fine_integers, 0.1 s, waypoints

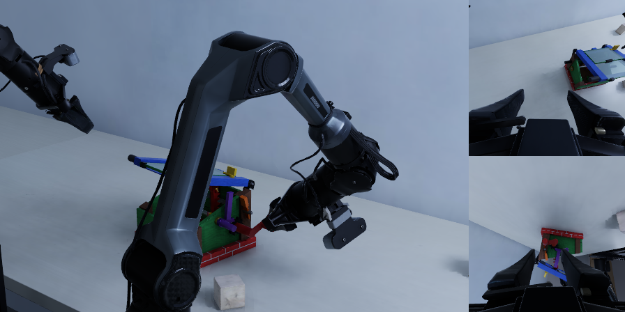R 361 -222 99, 21 74 -64, -98 13 -17, 49. L 291 210 209, 62 -25 -74, -36 -93 1, 85. Camera -577 -894 577, 73 61 -31, 64 -77 0
36142,-22219,9893,-16029,16832,5621,4889,29065,20977,20910,27613,-5096,10615,8491

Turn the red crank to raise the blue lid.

36491,-22513,10221,-15884,16835,5495,4994,29137,21017,20884,27612,-5281,10620,8502
